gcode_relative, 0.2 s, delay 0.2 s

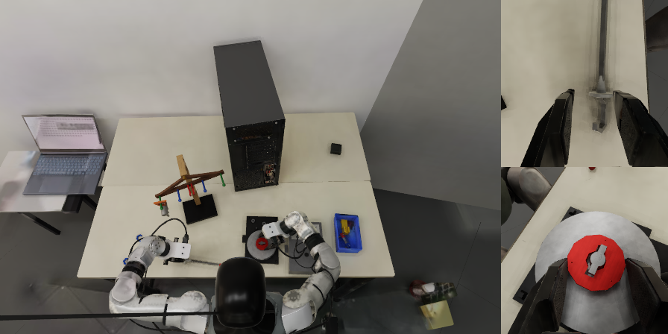R 265 -62 53, -27 70 -66, 93 37 2, 46. L 217 231 75, 9 -40 -91, -98 11 -15, 32. Camera -83 -37 1147, 53 2 -85, -1 -100 -3

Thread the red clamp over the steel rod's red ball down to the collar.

T1 G91 G1 X0.0 Y0.0 Z0.0 A0.0 B0.0 C0.0 S0.8
T2 G91 G1 X-1.1 Y-4.0 Z-2.9 A1.3 B2.4 C-0.6 S31.6
